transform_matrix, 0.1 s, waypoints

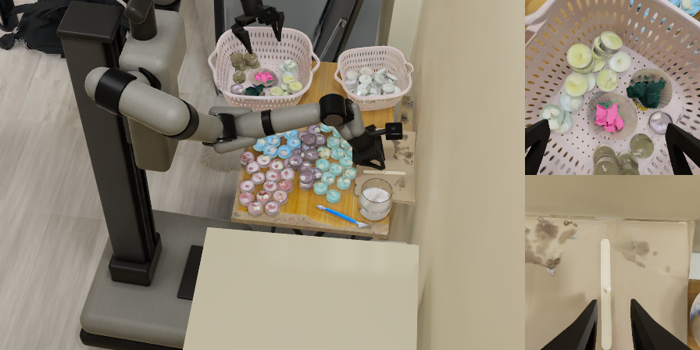R 607 46 58, 57 7 -82, 12 -99 0, 25. L 248 325 159, 35 -37 -86, -74 -67 -2, 89. Base. Camera 560 -1401 1782, -11 61 -78, 98 18 0
right matrix: 0.810 0.117 0.575 0.607 0.097 -0.993 0.066 0.046 0.578 0.002 -0.816 0.058; gripper: 0.025
left matrix: 0.569 -0.745 0.349 0.248 -0.647 -0.667 -0.369 0.325 0.508 -0.016 -0.861 0.159; gripper: 0.089
base: 0.000 0.000 0.000

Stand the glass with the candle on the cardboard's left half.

right matrix: 0.807 0.129 0.577 0.590 0.115 -0.992 0.060 0.013 0.580 0.018 -0.815 0.100; gripper: 0.062
left matrix: 0.567 -0.744 0.353 0.248 -0.648 -0.668 -0.366 0.325 0.508 -0.021 -0.861 0.159; gripper: 0.090
base: 0.000 0.000 0.001
